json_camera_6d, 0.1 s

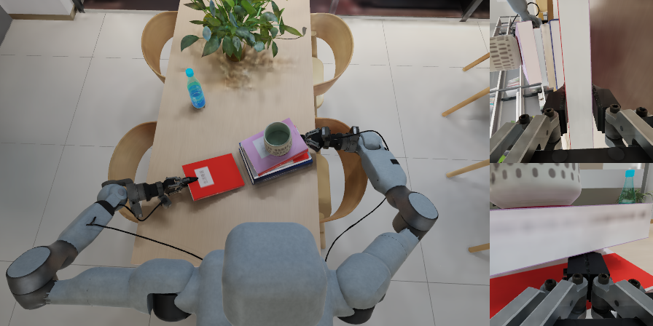R 177 -98 1160, -100 -8 4, 9 -92 39, 0. L -191 66 1151, 91 -22 36, -23 46 86, 20. Camera 1141, -1 -39 -92
{"right": {"position": [0.177, -0.098, 1.160], "rotation": [-0.002, -0.389, -0.921, 0.093, -0.917, 0.387], "gripper": 0.000}, "left": {"position": [-0.191, 0.066, 1.151], "rotation": [0.351, 0.862, -0.364, -0.232, 0.457, 0.859], "gripper": 0.020}}

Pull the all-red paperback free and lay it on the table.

{"right": {"position": [0.177, -0.098, 1.160], "rotation": [0.000, -0.389, -0.921, 0.092, -0.917, 0.388], "gripper": 0.000}, "left": {"position": [-0.188, 0.065, 1.151], "rotation": [0.351, 0.862, -0.365, -0.222, 0.455, 0.862], "gripper": 0.000}}
